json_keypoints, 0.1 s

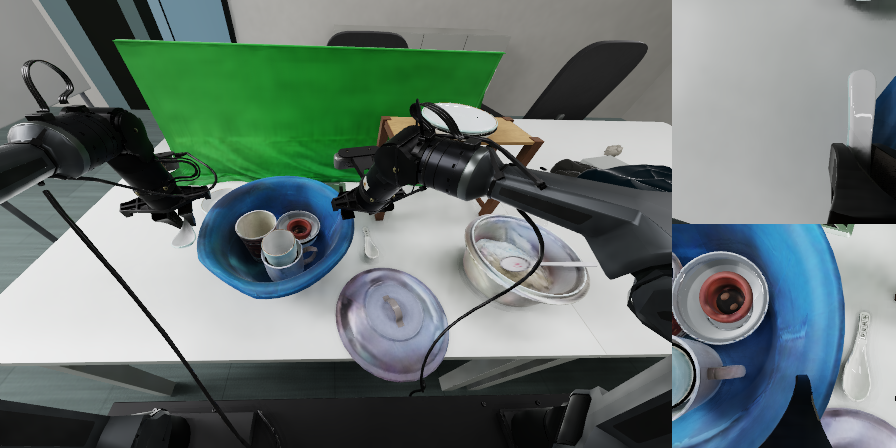R 371 -19 181, 43 18 -89, 30 -95 -4, 57. L 350 355 165, 18 6 -98, 37 -93 1, 17. Camera 6 43 527, 68 -3 -73, -1 -100 3
{"right": {"points": [319.3, -40.0, 287.2, 358.9, 18.2, 182.6, 382.4, -55.4, 179.2]}, "left": {"points": [328.3, 347.6, 282.9, 357.4, 337.6, 165.5, 343.6, 371.9, 165.0]}}

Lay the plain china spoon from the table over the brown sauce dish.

{"right": {"points": [331.0, -66.4, 286.1, 370.2, -7.4, 181.7, 391.6, -81.9, 176.5]}, "left": {"points": [339.9, 314.9, 302.8, 373.3, 313.4, 187.1, 365.4, 331.8, 186.3]}}
